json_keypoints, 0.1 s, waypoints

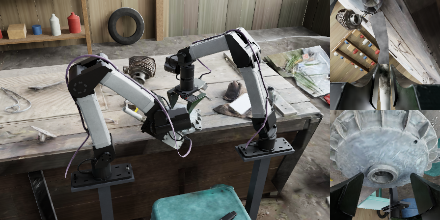R 275 -52 66, -1 -1 -100, -86 -51 2, 87. L 147 117 112, 81 -10 -58, -41 61 -68, 19. Camera -842 307 812, 82 -21 -54, -25 -97 1
{"right": {"points": [276.5, -50.6, 186.2, 321.3, -25.0, 65.4, 229.3, -79.5, 67.0]}, "left": {"points": [50.1, 128.8, 181.6, 138.8, 128.7, 98.3, 155.0, 104.6, 125.0]}}

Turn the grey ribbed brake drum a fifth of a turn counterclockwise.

{"right": {"points": [278.0, -51.3, 178.0, 323.8, -25.5, 57.5, 231.4, -79.4, 58.4]}, "left": {"points": [50.3, 130.0, 184.2, 144.7, 122.9, 109.9, 152.7, 111.1, 123.9]}}
